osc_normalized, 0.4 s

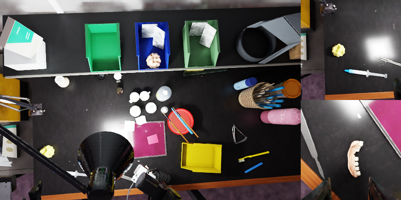R 206 -52 70, 11 16 -98, 81 -59 -1, 42. L 269 351 310, 48 -1 -88, 1 -100 1, 98. Camera 450 -3 1018, 8 -6 -99, -6 -100 6

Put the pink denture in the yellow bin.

[0.002, -0.004, -0.033, 0.000, 0.000, 0.000, 0.14, 0.000, 0.000, 0.000, 0.000, 0.000, 0.000, -1.00]
